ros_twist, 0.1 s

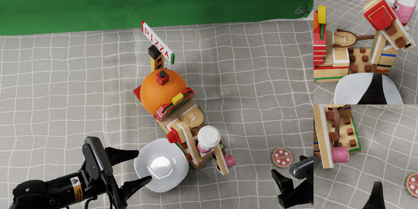R 242 -250 169, 66 24 -71, 34 -94 0, 64. L 269 67 161, 30 -89 -34, -91 -38 17, 57. Camera 94 41 929, 38 -3 -92, -7 -100 0

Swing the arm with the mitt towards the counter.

right_twist: {linear: {x: 0.000, y: 0.000, z: 0.000}, angular: {x: 0.00, y: 0.00, z: 0.00}}
right_gripper: {position: 0.064}
left_twist: {linear: {x: 0.048, y: -0.029, z: 0.034}, angular: {x: -0.38, y: 0.59, z: 0.11}}
left_gripper: {position: 0.057}
